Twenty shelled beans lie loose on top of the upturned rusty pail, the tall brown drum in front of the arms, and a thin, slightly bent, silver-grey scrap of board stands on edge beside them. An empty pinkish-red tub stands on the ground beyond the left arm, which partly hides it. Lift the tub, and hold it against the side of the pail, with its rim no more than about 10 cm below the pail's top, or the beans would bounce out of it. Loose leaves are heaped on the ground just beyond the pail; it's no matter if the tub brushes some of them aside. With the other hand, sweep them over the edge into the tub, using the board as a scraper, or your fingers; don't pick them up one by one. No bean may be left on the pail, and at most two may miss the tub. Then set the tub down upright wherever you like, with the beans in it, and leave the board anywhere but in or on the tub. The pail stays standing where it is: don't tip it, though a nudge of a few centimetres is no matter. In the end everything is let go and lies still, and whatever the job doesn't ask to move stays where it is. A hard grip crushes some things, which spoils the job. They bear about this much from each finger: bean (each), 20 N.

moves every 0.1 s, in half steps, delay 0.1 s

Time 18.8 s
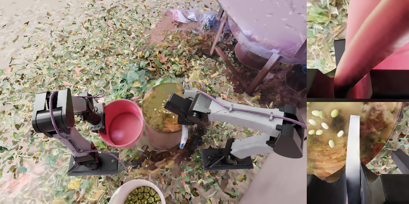C562 R532688326502589545600502491018 L430731324525597501597475506013

R506512496493498495490 L510502502
R504510495495500496490 L510502502
R503506497 L510502502
R503504499 L509500499
L509500499
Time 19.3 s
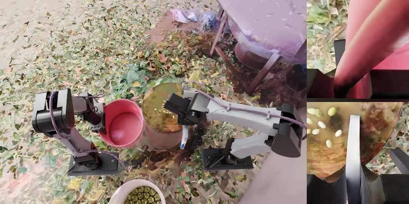C562 R533690326503591542600500492018 L431731324524597501597476506013

L509500499
L508500501
L506500500
R494504500 L506500500
R487512501 L506500500
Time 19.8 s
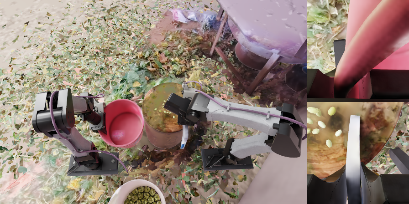C562 R533690326504591542600500492018 L431731324524597501597476506013

R473514502 L506500500
R459512505 L506500500
R445504507 L506500500
R430500508504502506490 L506500500
R417494507502502510490 L506500500
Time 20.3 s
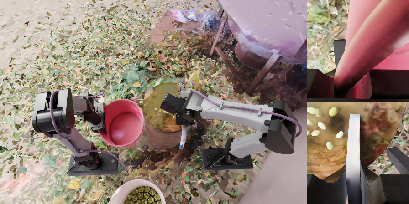C562 R530691327509591541600494493018 L431731324524597501597476506013

R412492504502504512490 L506500500
R410486502501504513490 L506500500
R413490501501504513490 L506500500
R413494501503504514490 L506500500
R416496500503504514490 L506500500
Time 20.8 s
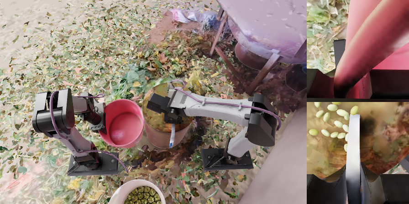C562 R518691328509591541600494493018 L431731324524597501597476506013

R416494500501502513490 L506500500
R414492499502502512490 L506500500
R408494498502502512490 L506500500
R399494497502502512490 L506500500
R392496498502504512490 L506500500
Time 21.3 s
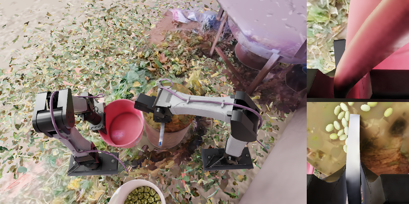C562 R505692330508590542600495493018 L431731324524597501597476507013

R388496499500504511490 L506500500
R392492498502502512490 L506500500
R392492498502502512490 L506500500
R393494497500502511490 L506500500
R390494498502502510490 L506500500
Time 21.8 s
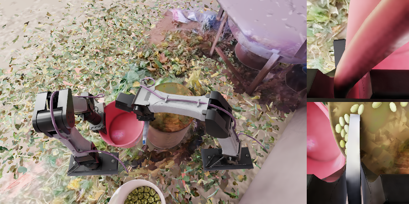C562 R488692332508591541600495492018 L431731324523597501597477508013

R415496495502502512490 L504500500
R428476492502502510490 L504500500
R434454492502502510490 L504500500
R453434493505500515490 L504500500
R482426490506500518490 L504500500
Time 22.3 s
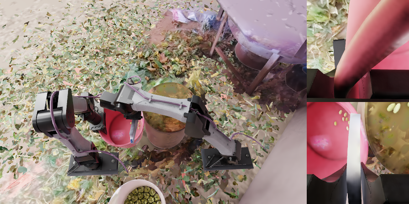C562 R475689333507591541600496491018 L431731324524597501597476508013

R528442494504496512490 L504500500
R552444504503492514490
R568442509503488514490
R577444519504486510490
R579454524503484508490
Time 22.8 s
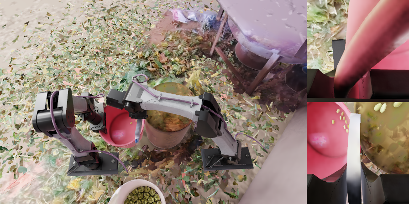C562 R486686333504591541600498494018 L432731324525597501597475508013

R577464519502482505490
R577466517502480505490
R577464517504480506490
R575464518503480508490
R574466520504480506490
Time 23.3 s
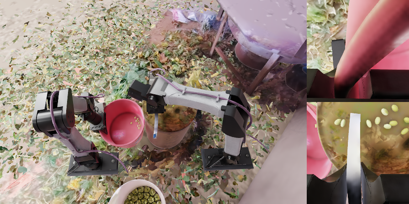C562 R504685338501591541600498502018 L432731324525597501596475508013

R575470518502480505490
R573472517502480505490
R568474518502480505490
R560474516504480506490
R551478513504482506490
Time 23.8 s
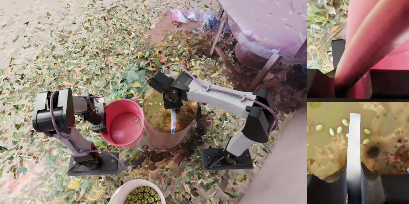C562 R521683343498592540599498510018 L432731324525597501596475508013

R542480509504482506490
R527482507504486506490
R519484506504488506490
R515486506503490508490
R513488505505490509490
